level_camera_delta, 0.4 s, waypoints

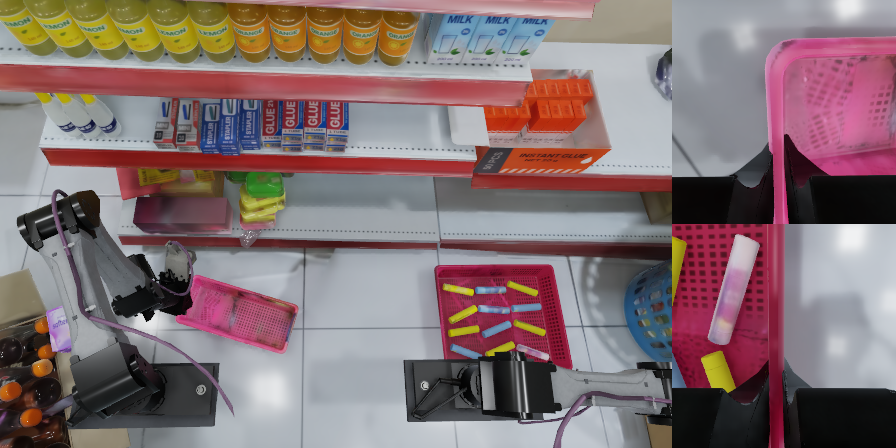R 526 1126 30, 54 81 23, 4 25 -97, 5. L -335 1119 194, 26 91 32, 95 -18 -26, 5. Camera 1184, 4 94 35, 100 -4 0

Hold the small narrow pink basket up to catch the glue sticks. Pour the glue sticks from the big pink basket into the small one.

R515482505506500497495 L502497501501500498495
